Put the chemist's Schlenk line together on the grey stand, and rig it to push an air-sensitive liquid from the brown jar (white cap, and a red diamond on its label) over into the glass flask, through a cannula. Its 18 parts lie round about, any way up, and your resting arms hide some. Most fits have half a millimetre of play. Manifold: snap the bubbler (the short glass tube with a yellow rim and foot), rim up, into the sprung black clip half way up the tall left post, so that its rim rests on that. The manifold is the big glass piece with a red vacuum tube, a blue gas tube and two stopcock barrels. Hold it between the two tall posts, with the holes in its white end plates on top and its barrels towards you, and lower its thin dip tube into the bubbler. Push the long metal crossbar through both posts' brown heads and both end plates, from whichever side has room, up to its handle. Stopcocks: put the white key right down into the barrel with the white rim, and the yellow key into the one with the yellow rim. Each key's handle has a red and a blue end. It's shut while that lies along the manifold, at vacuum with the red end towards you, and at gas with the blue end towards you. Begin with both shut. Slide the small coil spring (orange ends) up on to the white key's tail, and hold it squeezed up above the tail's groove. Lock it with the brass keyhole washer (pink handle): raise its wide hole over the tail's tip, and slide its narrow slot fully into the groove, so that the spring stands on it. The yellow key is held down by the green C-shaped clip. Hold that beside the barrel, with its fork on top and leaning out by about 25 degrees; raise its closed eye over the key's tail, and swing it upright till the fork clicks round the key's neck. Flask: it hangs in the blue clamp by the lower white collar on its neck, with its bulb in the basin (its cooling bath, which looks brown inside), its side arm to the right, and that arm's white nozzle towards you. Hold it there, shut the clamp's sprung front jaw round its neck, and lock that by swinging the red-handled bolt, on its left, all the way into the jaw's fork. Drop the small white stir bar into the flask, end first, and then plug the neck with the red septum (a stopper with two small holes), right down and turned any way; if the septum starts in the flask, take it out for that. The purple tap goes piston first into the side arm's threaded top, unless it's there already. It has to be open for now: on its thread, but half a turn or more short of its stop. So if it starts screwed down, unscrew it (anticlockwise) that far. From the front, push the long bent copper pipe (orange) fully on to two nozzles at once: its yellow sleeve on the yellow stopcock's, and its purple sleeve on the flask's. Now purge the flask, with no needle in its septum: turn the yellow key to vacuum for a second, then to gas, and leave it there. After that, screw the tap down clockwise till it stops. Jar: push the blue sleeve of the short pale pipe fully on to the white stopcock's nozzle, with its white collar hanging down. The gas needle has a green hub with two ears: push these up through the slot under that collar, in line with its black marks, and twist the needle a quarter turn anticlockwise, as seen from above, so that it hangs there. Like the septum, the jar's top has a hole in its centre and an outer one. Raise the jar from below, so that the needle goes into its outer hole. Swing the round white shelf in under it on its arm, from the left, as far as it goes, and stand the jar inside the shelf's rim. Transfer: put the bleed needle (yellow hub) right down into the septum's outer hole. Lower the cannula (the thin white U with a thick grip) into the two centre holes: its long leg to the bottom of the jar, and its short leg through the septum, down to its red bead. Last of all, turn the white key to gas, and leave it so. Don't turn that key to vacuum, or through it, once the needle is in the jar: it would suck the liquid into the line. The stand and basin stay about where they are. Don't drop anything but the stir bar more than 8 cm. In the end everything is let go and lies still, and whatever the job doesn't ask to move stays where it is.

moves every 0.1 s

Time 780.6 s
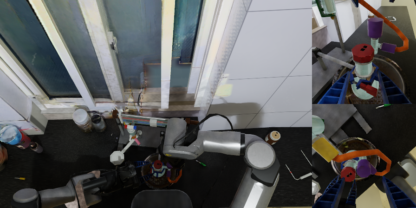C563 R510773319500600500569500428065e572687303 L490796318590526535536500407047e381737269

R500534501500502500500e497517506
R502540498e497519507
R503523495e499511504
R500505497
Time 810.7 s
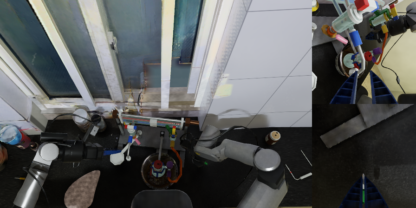C563 R550817333502600503553496585002e589709297 L456766330588545513546421460021e378741259

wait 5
R498499497499504502499e503501497
R493496488496514509499e512503490
R487491478491526516499e523505480
R485482477489534521499e529506471
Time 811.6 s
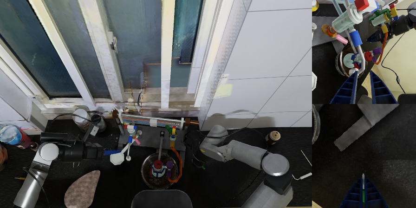C563 R546813327486599495573514567002e595709292 L456766330588545513546421460021e378741259

R485472482488538523499e531503465
R491465490489538522499e529499463
R496462498491534519499e524495465
R501466502493526514499e517494472
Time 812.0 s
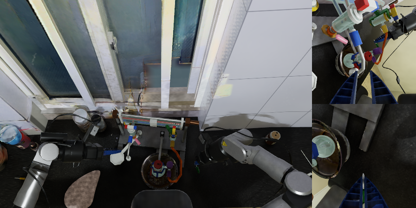C563 R542799323455589495587545519002e606709279 L456766330588545513546421460021e378741259

R502478502496515508499e510496483
R501492501499506503499e504498493
hold
hold
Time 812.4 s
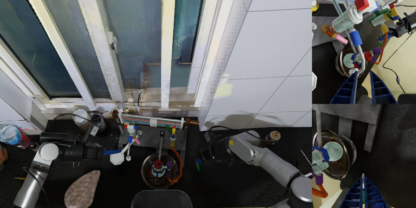C563 R542795324450587497586550510002e609707275 L456766330588545513546421460021e378741259

hold
hold
R496494502499502502499e500500499
R484474508498509508499e502498497
R470448517496516516499e503495493
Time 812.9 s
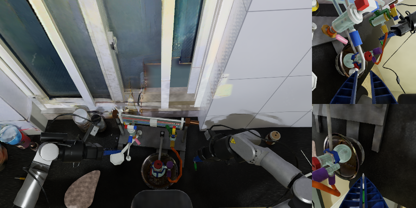C563 R537787325443582499582557500002e609707274 L456766330588545513546421460021e378741259

R463426521495519522499e504492491
R463412521494519524499e505491489
R467406517493517524499e504490489
R473410510493513523499e504491490
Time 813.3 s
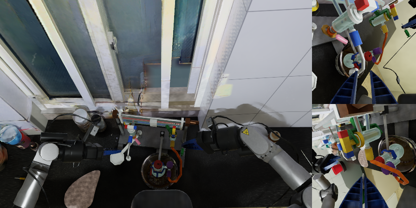C563 R521750331419558509554579472002e611703270 L456766330588545513546421460021e378741259

R481426504494509518499e503492491
R490455501497505511499e502495495
R497482501500501504499e501498498
R500498500
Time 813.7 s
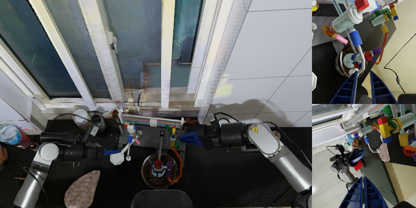C563 R517735332412547511541584465002e612701268 L456766330588545513546421460021e378741259

hold
hold
hold
L500496509503499502500e500497503
L502485534513494507500e500490513
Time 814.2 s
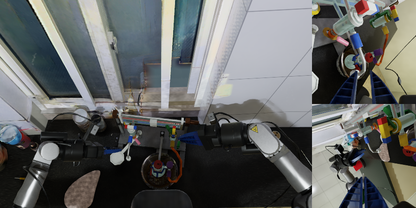C563 R518735332413547511541584465002e612701268 L456766331588546513547422460021e379740259

L504465562525489511500e500480522
L507439573534488512500e501473527
L510419569537489510500e502470527
L511416552534492506500e502473521
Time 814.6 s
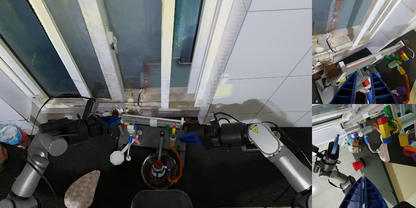C563 R517735332412547511541584465002e612701268 L457739362573544553569457441021e379730269

L509439528523496503500e501482512
L504474509509499501500e500492504
L501496501
hold
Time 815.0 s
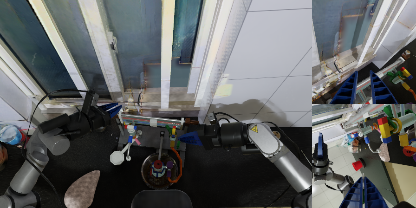C563 R517735332412547511541584465002e612701268 L459729366571538560571467437021e379726272

hold
hold
L500499502502500501500e500499500
L503497507504499501500e501498502
L507494513508499502500e503496506
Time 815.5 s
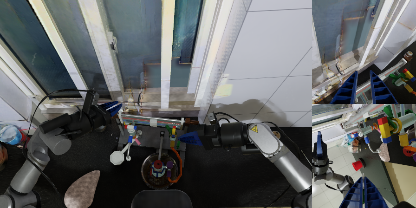C563 R517735332412547511541584465002e612701268 L459728368570537562571469437021e379726272

L511490517512499504500e504494509
L515486520516499506500e506491512
L520481521519500506500e507488514
L525476518522502507500e508486515
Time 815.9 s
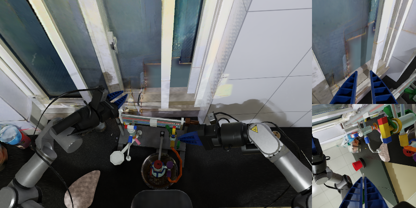C563 R517735332412547511541584465002e612701268 L464722377566527570574490433021e381723277

L530472514526504509500e509484516
L536468507529507509500e510482516
L541468498530509510500e511480515
L545470488531512511500e511478514
